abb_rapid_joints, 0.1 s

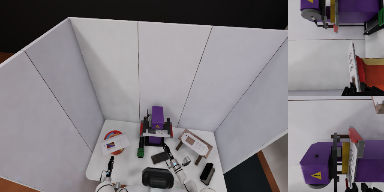R joints -20 121 -120 -90 -24 -24 117, 398 -77 239, 88 47 0, 0 0 -100, 15. L joints 41 -113 113 72 -2 57 76, 282 316 189, 100 -2 0, 0 0 -100, 18. Camera -96 63 1319, 68 3 -73, 6 -100 1
T_ROB_R: MoveAbsJ [-20.4,120.8,-120.0,-90.5,-23.5,-23.7,116.6], vmax, fine, tool0;
T_ROB_R: g_MoveTo 14.6;
T_ROB_L: MoveAbsJ [41.4,-112.5,113.4,71.7,-2.1,56.9,76.4], vmax, fine, tool0;
T_ROB_L: g_MoveTo 17.6;

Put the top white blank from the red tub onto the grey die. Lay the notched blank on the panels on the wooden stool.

T_ROB_R: g_MoveTo 14.0;
T_ROB_L: MoveAbsJ [40.7,-113.0,113.0,71.7,-2.3,56.4,76.6], vmax, fine, tool0;
T_ROB_L: g_MoveTo 19.0;
